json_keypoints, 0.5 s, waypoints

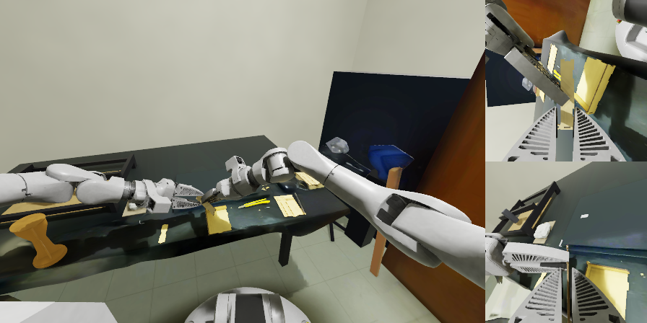R 345 158 110, 32 71 -63, 53 -69 -50, 15. L 363 189 106, 50 -71 -50, -33 38 -87, 30. Base. Camera -242 24 578, 89 0 -46, 0 -100 0
{"right": {"points": [307.3, 73.3, 185.5, 336.3, 170.1, 118.5, 354.6, 146.3, 101.1]}, "left": {"points": [303.3, 274.4, 165.7, 354.7, 198.6, 84.3, 371.0, 179.7, 127.4]}, "base": [0.0, 0.0, 0.000]}

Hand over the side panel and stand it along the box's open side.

{"right": {"points": [305.8, 73.6, 183.0, 338.6, 165.1, 111.9, 349.3, 151.4, 102.0]}, "left": {"points": [302.8, 274.1, 165.8, 355.3, 196.9, 87.3, 369.5, 180.6, 124.7]}, "base": [-0.1, 0.0, 0.000]}
